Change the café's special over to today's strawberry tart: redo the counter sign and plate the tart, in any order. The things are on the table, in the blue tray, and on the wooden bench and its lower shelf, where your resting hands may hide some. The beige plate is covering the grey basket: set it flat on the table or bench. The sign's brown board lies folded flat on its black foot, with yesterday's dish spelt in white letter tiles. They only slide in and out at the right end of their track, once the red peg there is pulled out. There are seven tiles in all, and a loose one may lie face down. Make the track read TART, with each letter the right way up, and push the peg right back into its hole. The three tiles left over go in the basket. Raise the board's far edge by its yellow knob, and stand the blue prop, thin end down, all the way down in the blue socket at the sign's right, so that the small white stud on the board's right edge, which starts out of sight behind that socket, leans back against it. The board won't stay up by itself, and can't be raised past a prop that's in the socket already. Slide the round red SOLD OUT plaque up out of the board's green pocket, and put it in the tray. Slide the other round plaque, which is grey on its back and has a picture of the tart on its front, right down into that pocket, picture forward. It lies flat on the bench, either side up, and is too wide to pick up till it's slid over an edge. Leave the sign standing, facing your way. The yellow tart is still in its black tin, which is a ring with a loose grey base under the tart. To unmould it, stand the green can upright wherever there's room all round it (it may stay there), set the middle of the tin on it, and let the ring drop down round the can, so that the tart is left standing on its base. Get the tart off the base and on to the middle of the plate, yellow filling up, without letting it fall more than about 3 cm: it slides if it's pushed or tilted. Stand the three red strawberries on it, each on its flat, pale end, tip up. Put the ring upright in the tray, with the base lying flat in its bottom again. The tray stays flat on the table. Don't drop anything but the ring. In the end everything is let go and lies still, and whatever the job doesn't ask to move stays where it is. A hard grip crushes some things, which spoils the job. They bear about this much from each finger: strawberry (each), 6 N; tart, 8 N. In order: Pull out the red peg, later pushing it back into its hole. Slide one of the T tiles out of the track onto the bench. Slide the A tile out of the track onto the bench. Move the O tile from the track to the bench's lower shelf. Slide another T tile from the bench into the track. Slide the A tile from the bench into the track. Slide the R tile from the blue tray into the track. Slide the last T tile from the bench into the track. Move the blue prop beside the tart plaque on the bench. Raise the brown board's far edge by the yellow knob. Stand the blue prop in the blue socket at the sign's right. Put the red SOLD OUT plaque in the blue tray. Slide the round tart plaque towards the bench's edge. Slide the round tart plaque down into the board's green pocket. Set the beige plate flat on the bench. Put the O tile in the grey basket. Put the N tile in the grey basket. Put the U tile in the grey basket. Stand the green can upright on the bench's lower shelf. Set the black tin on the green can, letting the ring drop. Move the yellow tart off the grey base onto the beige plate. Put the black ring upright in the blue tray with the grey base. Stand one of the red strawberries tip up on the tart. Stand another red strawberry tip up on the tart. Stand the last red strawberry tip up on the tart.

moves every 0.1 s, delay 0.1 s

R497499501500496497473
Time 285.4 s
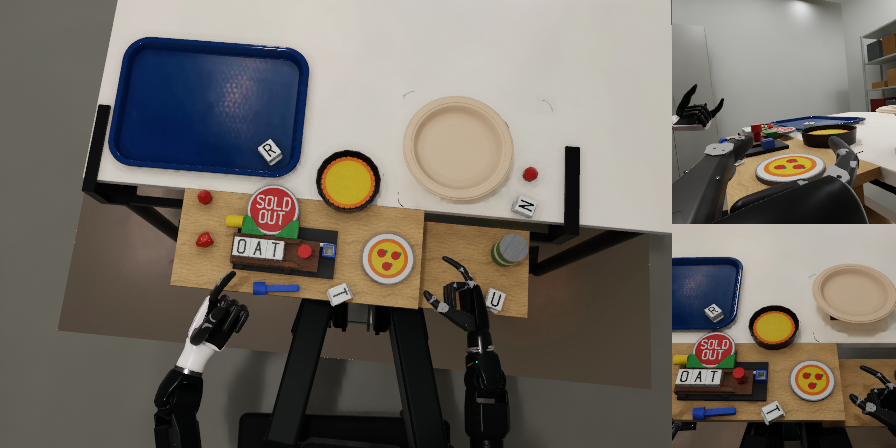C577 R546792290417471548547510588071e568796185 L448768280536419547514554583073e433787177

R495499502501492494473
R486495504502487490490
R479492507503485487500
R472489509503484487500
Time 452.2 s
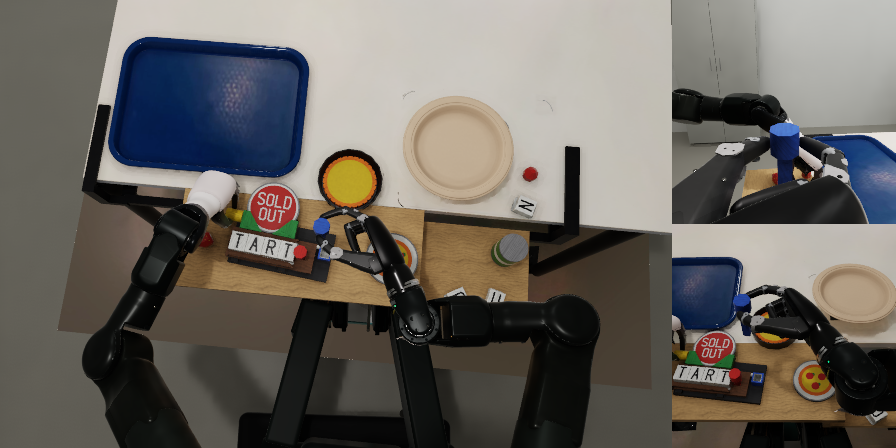C577 R491739304402500520520499598024e588739263 L443802325521595478520517596023e407755251

L498490497514500497490
L496488495517500496490
L495488493517499496490
L495488492517499497490
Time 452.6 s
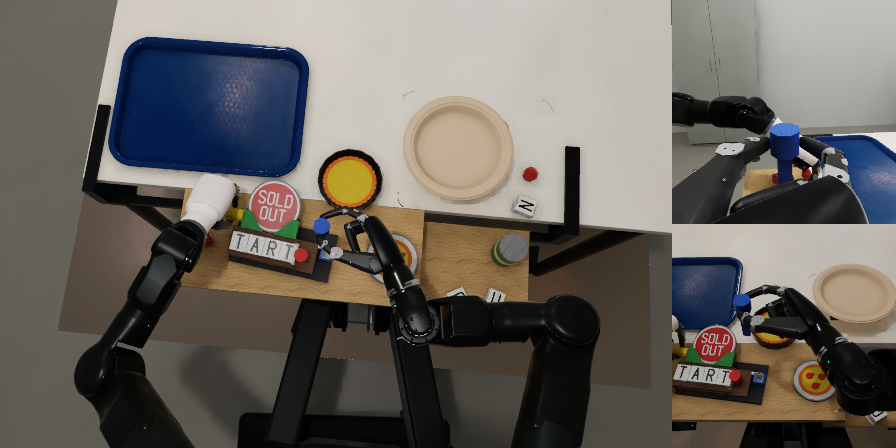C577 R491739304402500520520499598024e588739263 L444798324525597497521498598023e403758244

L495489491517499497490
L494489490517499496490
L495491488517500496490
L495492488517500497490
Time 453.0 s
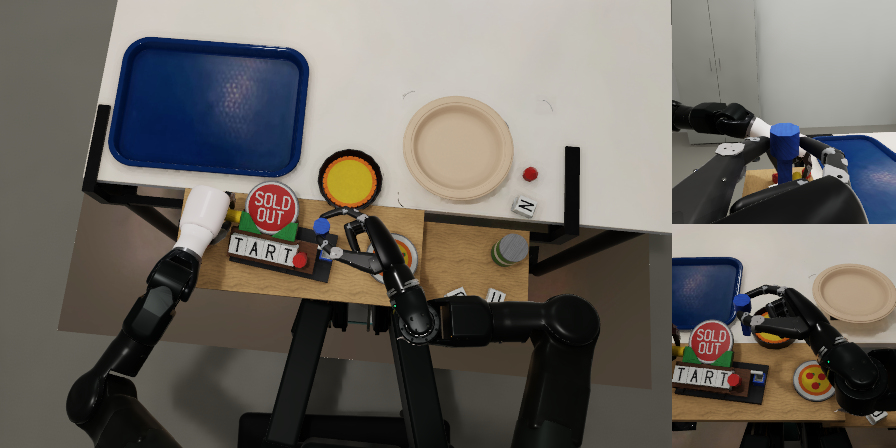C577 R491739304402500520520499598024e588739263 L444794322530593520520473594023e399763232

L495493487516500497490
L495493486516500497490
R499512500 L495493486517500496490
R499524499 L495493486517499496490e507517466
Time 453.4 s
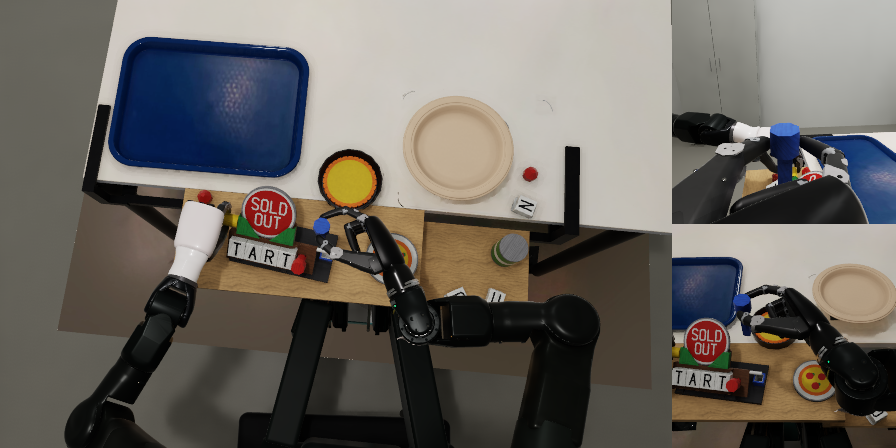C577 R491739304402500520520499598024e588739263 L443790319535584542519450584023e398767221

R499536499498499500490 L494495486515499497490e510517469
R497543497496499499490 L494496487514499497490
R498533499e497528488 L495499490510499498490
R497532498e497530486 L495499490510500498490
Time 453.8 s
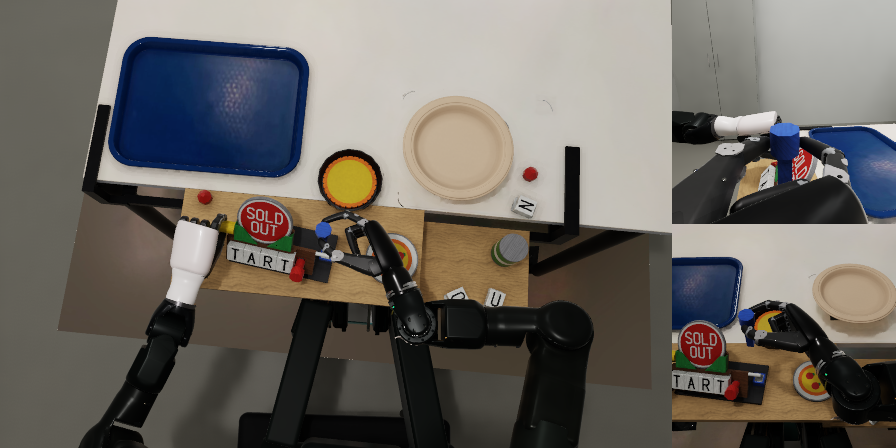C577 R492751304402501520520500598024e587747260 L442787314538570560515431570023e401773210

R499536498 L495498489513500497490
R499532498 L496499491510499498490
R500533498497500499490 L496501492507499499490
R499533498 L497500493506500499490
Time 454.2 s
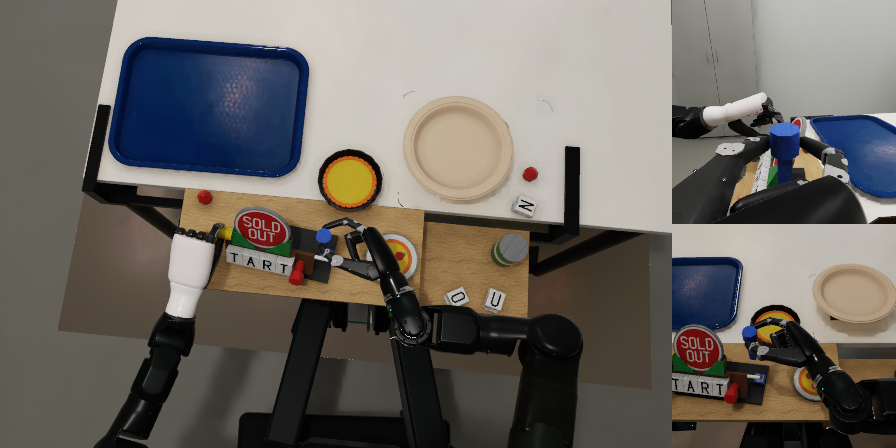C577 R492761304402501521521501598024e587755256 L441786311541560569513421560023e404776205

R499529498e497524485 L496501494505500499490e509507491
R499528497e496524484 L497501497e508506494
R499524498 L497502498
R499521498 L498502499
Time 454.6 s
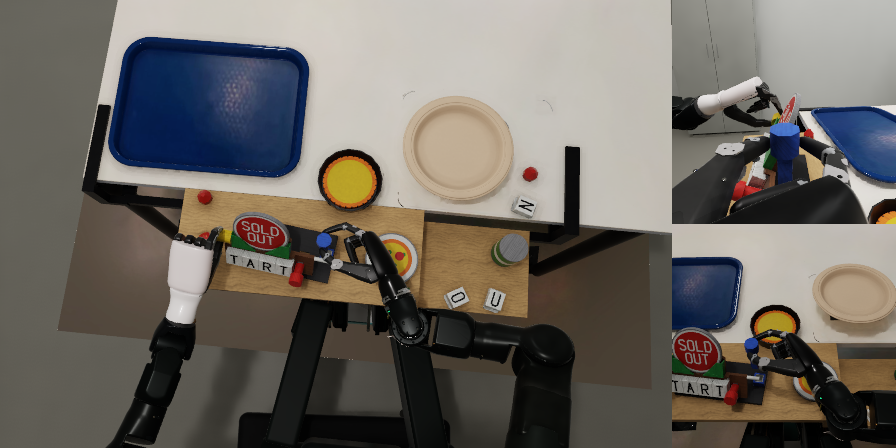C577 R492771304402502520521501598024e586761252 L441785310542555573512417555023e406778203

R498515498499500499490 L498501499
R498511498 L498501499
R498509498 L498501499
R498509498e498510492 L498501499
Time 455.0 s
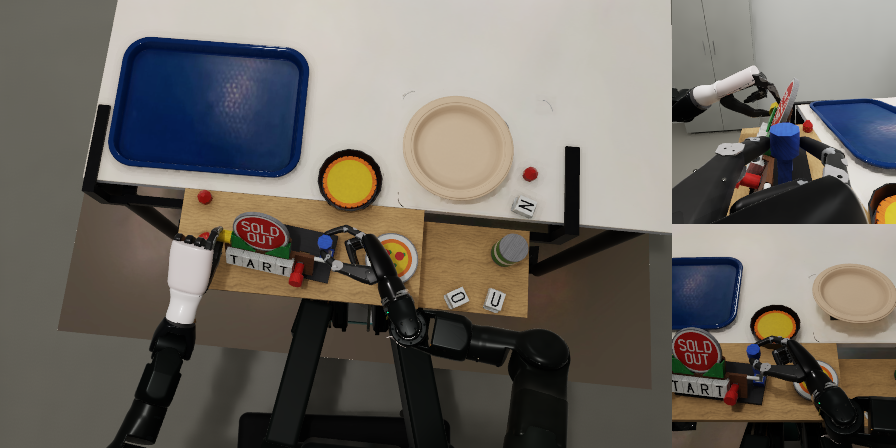C577 R492776304402503522522502598024e585764250 L441785310542555573512417555023e407778203

R498510498e497511491
R499511498
R499511498
R498506498
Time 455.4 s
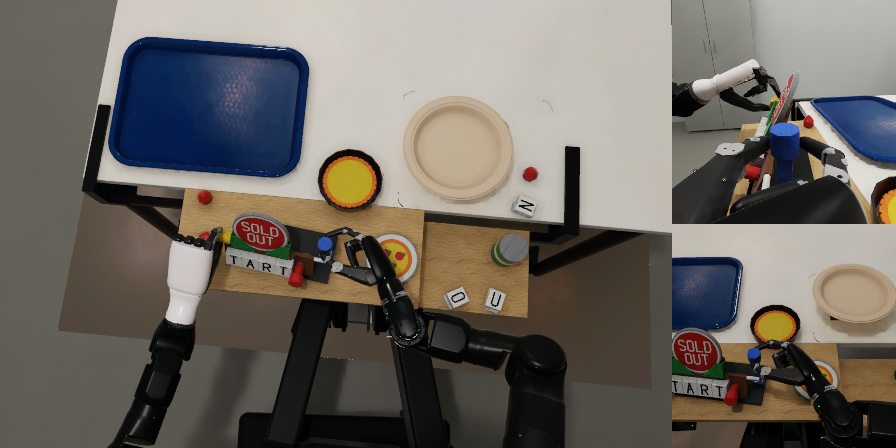C577 R492779304402503521521502598024e584767248 L441785310542555573512418555023e407778203

R498503498
R498501498
R498500498
R498501499
R498501499
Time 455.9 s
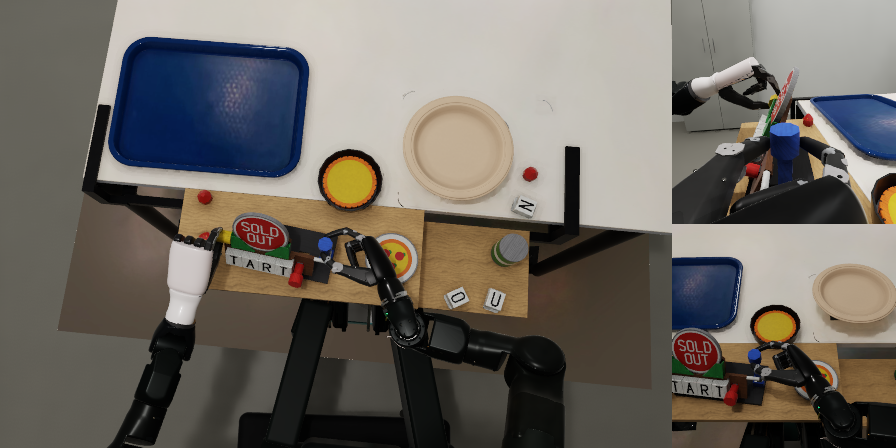C577 R492780304402503521521502598024e584767248 L441785310542555573512418555023e407778203

R498501499
hold
hold
hold
